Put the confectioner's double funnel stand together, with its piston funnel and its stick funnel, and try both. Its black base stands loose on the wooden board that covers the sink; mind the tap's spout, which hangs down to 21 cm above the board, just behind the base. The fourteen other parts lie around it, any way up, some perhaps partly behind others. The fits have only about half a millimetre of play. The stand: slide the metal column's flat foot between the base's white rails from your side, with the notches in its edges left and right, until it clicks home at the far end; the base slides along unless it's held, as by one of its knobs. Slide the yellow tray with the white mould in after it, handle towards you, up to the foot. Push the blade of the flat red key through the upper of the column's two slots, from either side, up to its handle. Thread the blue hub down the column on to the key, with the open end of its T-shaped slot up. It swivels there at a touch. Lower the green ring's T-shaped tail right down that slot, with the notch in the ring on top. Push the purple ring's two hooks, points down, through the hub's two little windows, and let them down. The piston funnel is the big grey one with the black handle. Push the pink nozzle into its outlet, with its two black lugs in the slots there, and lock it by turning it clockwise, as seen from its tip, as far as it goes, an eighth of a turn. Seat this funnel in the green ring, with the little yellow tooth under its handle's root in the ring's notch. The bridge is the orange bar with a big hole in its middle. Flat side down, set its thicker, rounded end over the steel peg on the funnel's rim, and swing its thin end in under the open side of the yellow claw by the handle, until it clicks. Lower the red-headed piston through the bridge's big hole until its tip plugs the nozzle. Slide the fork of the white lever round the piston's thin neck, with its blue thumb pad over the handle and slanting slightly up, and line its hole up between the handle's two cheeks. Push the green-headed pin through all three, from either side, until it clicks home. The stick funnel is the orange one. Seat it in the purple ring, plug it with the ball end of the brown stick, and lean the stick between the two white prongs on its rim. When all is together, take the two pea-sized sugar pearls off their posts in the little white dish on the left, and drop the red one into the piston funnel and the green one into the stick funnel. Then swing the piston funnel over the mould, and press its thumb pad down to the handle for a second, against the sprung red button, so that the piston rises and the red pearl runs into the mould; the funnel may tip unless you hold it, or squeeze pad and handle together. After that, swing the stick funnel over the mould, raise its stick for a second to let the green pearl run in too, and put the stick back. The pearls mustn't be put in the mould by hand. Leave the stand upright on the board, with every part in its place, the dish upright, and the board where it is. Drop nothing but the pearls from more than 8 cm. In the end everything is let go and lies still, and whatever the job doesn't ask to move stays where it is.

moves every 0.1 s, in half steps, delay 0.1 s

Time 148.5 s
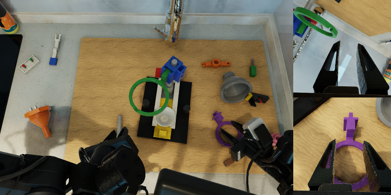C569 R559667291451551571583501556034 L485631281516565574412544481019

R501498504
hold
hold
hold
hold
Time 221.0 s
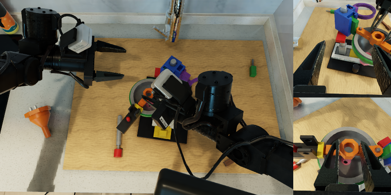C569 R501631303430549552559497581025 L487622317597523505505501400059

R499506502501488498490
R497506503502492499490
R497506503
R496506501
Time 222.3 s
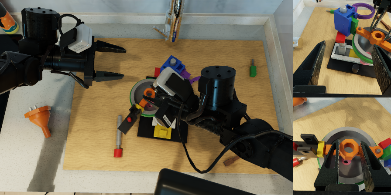C569 R501631302428549549556500583035 L487622317597523505505501400059

R501490502502500501512
R504488505
R504488505
R504488505
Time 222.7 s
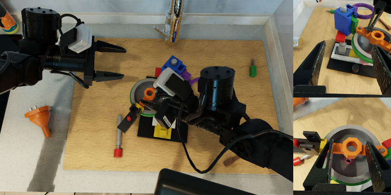C569 R501631302428549548555500583041 L487622317597523505505501400059

R501488504
R501488502
R501488502
R499490502
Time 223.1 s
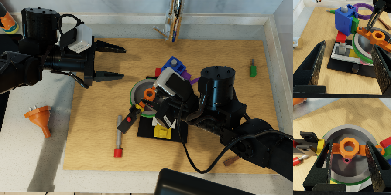C569 R502631303428549549556499583042 L487622317597523505505501400059

R498492501
R498494501
R498494501
R498494501
hold
R508492492 L493498496505504505500
R519486485 L485498490509508510500
R535476476502498499500 L474498488512508513500
R544474471 L470500488515510517500
R551476480507490519508 L468502482516514522500
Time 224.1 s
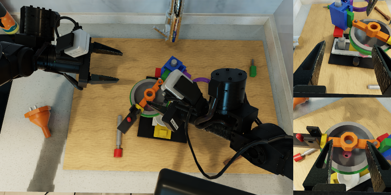C569 R507627299428549549556498583042 L483623314595532501497512401059

R551480488514478536508 L468504480518516526500
R556502501513476540510 L463506471525522532500
R547514506512476542507 L458510462533526539500
R538518510510478537509 L464514452534530541495
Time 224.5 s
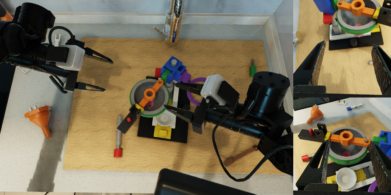C569 R517621298408514536537504593056 L475626307582557494472531409059

R532520510510482530506 L471518446536532542495
R523514508508488523500 L478518444538532541500
R516512506506492515500 L484520440540534541500
R507508502502494508500 L492522440542534540500
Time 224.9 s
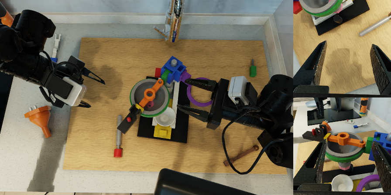C569 R521623299404498528528503596060 L469633297558582497441539429055

R502508501 L497526437542534538500
R500504500 L504530432542536538495
L508534431542536538500
L516542431540538539500
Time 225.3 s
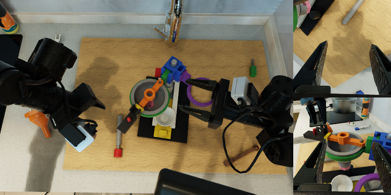C569 R521623299404498527527504596060 L469641287530594513416533457051

L522548430540536539500
L532562427538538539500
L538572425536540542500
L542580433529536540500
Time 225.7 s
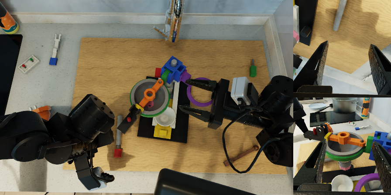C569 R521623299404498527527504596060 L473650277511593535403518483051

L543584438525532537500
L531574461518522526500
L522566475510516520500
L508536492503508512500
